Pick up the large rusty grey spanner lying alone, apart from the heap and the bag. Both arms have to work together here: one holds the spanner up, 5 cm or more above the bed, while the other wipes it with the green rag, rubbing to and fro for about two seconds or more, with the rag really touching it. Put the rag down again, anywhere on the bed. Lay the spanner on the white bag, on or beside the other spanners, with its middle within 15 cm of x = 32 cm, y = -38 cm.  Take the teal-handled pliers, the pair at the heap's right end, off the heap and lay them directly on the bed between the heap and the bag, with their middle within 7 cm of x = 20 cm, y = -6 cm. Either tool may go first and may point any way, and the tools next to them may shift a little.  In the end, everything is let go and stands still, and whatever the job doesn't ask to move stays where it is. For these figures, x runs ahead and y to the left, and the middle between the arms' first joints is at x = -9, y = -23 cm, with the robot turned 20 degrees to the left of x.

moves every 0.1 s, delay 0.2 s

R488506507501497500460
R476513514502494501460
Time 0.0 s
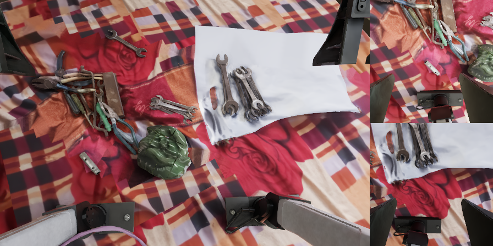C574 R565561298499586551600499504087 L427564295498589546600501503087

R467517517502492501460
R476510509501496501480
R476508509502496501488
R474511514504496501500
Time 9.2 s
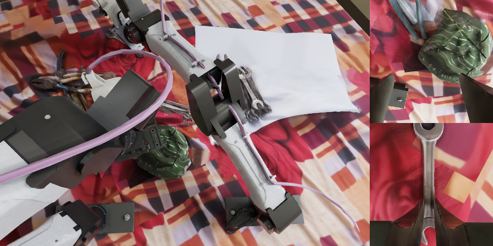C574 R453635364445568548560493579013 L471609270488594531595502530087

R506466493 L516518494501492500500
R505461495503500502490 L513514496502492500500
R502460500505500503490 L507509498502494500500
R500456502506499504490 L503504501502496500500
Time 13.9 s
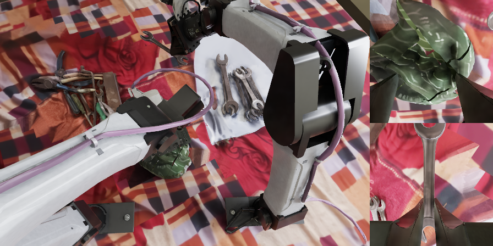C574 R492619346426564523550528582013 L487629273491597521592500539075

R531492474492492512490 L497513496496500500486
R531491474493492512490 L496514496496499501480
R531490476494492512490 L496515495496499501485
R518491483497493510490 L496516495495499501478
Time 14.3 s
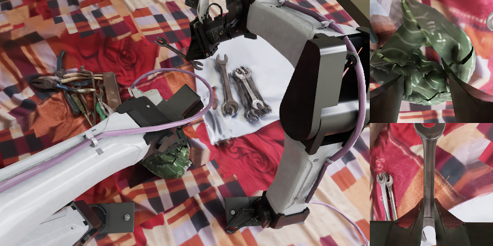C574 R504619340421559513544542580013 L487629274492597521592499539056

R505491492502495508490 L496517495495499501485
R497493497503496506490 L496517494495499501490
R495495495501497505490 L495518493494499502500
R496496495500498504490 L495518493494499502500
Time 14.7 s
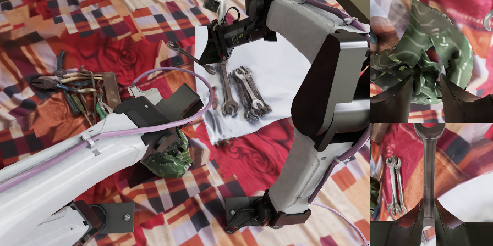C574 R512617337417555508539548579013 L488628274493597522592498538036

R496496495499498503490 L495518493494499502500
R497497496 L495518493494499502487
R498498496 L495518493494498502487
R499499497 L495518493494498502490
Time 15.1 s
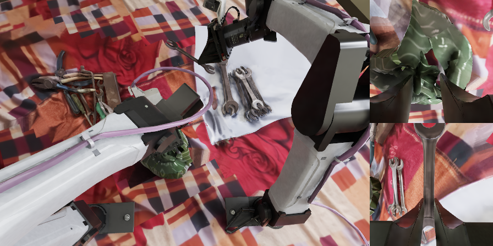C574 R511617336415552507536547580013 L488628274493597522593498538035

R499499498 L495518493494498502492
L495518493494498502492
L495518493494498502492
L495518493494498502482
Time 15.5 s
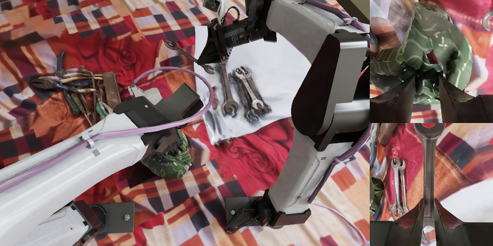C574 R511616336414551506535548581013 L488628274493597522593498537030

L495518493494498502490
L495518493494498502490
L495518493494498502490
L495518493494498502490
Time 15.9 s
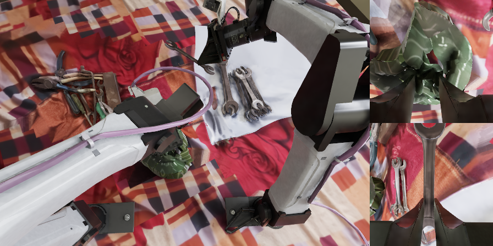C574 R511616336414551506535548580013 L488628274493597523593498537030

L495518492494498502490
L495518492494498502490
L495518492494498502490
L495518492494498502490
L495518492494498502490
L495515492494498502490
L495512492494498502490
L495506493494498502490
L495499493494498502490
L496485493494498502490
L498471495495498501490
L502472499497499498490
L507466504501499496483
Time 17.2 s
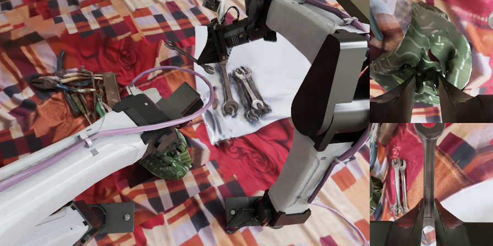C574 R511616336414551506535548581013 L486626273489598519592503538023

L507460506502499495488
L508457508503499494500
L509466508504499493500
L507470507503499494500
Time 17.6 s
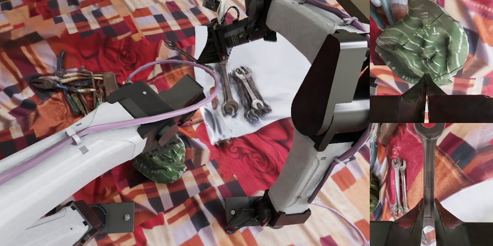C574 R511616336414551506535548581013 L485619271486598515592507538000

L505472505502499495500
L506471506503499495500
L506473506503499495500
L505475505503499495500
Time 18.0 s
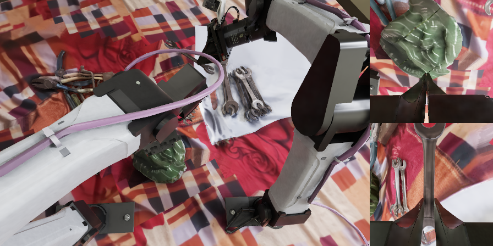C574 R511616336414551506535548581013 L486613272487598516592506538000

L505476505503499495500
L504477504503499495500
L505477504503499495500
L504478504502499495500
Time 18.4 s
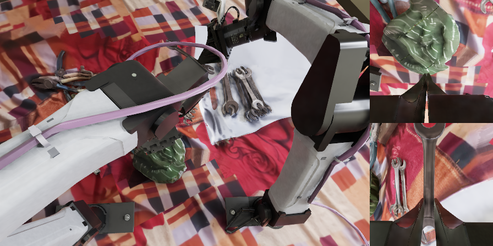C574 R511616336414551506535548581013 L486609272487598516592506538000

L504480505503499495500
L504483504503499495500
L504485503502499495500
L504485503502499495500
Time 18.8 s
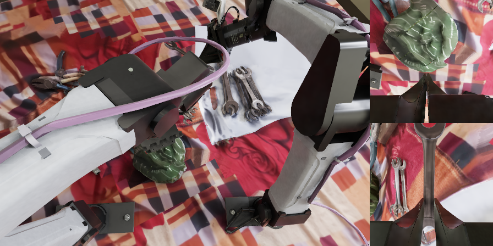C574 R511616336414551506535548581013 L486607272487598516592506538000

L503485503502499495500
L503485504502499495500
L503488504502499496500
L501492502
L500497500
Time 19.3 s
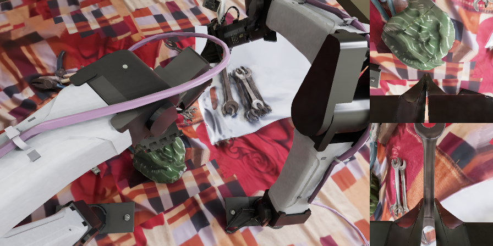C574 R511616336414551506535548581013 L487605273490598517592503539000

hold
hold
hold
hold
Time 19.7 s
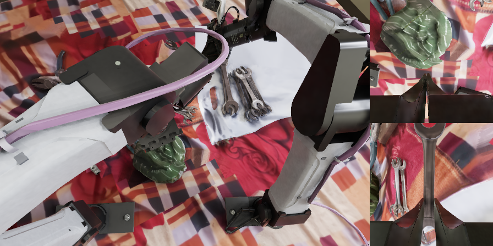C574 R511616336414551506535548581013 L487603273491598517592501539000

L498511499501501500540
L497522498501502500540
L493534494499502501540
L490541490497503503540
L489542489497504504540
L489541489497504503521
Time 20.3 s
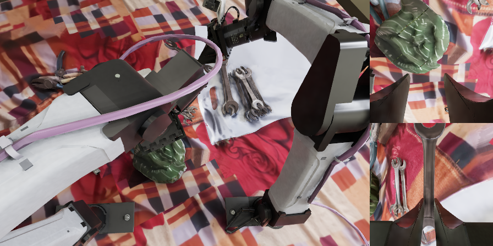C574 R511616336414551506535548581013 L487608273494598520592498539055

L489539490497504503500
L489537489497504503500
L490533490497504503500
L491530491497503504500
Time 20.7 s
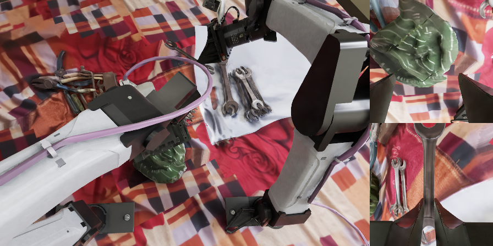C574 R511616336414551506535548581013 L486619272494598520593498537085

L492528492497502504500
L492529492496502504500
L491526491496502504490
L491523491495502505490
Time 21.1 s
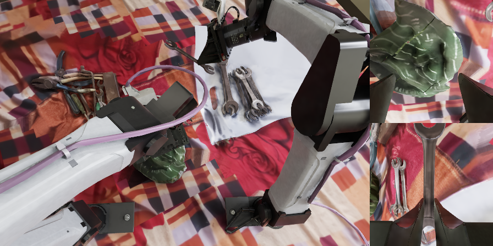C574 R511616336414551506535548581013 L486625272496598521593496536085

L491520491496502505483
L492520492496502504488
L492520492496501504482
L492520492496501504488
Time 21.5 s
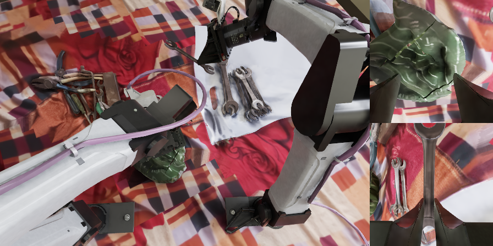C574 R511616336414551506535548581013 L486627272495598521593497535068

L493520492496501504483
L492521491496501505489
L491520490495501505483
L489519489495501506488
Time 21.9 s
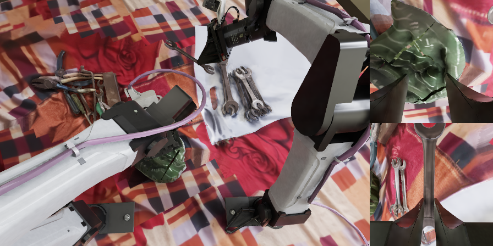C574 R511616336414551506535548581013 L486628273496597522594495535047

L489519489495501506493
L490519489495501506500
L490519489495501506500
L490517490495501505500
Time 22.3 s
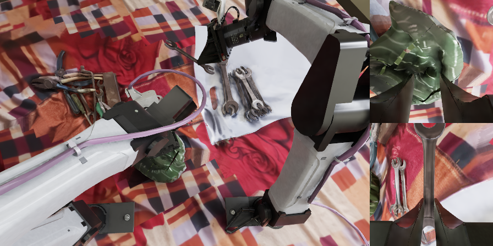C574 R511616336414551506535548581013 L486628273496598522594496535034

L491514490496501505488
L491514490496501505488
L491514491496501505490
L492513491496501504492
